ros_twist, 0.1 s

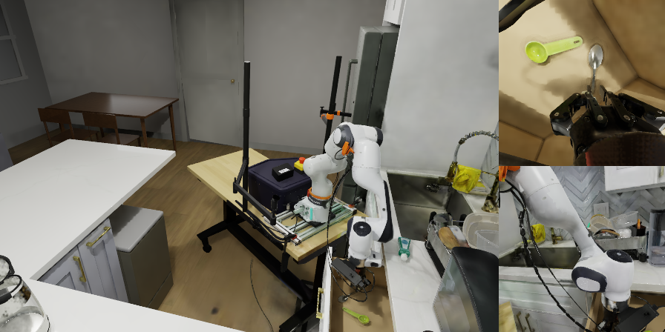R 440 -243 64, 1 11 -99, -100 10 0, 26. Camera 998 -1245 1178, -72 53 -44, 60 80 0

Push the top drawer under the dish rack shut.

twist: {linear: {x: 0.006, y: 0.005, z: 0.026}, angular: {x: 0.00, y: 0.00, z: 0.00}}
gripper: {position: 0.026}
